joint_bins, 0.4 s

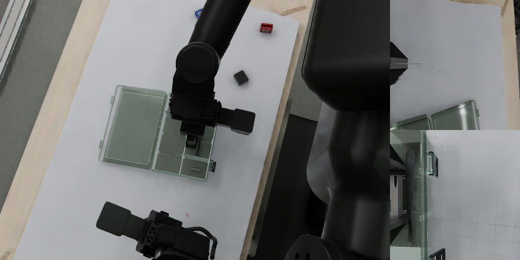R joints -47 -23 99 -86 54 -15 61, 250 -31 12, 0 0 -100, -9 100 0, 64. L joints -28 74 -74 -131 99 17 57, 276 230 150, 37 -3 -93, -8 -100 0, 1. Camera 176 216 1103, 7 -22 -97, -96 -29 0

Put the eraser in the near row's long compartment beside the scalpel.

128 129 128 129 128 128 128 144 128 128 128 128 128 128 128 0
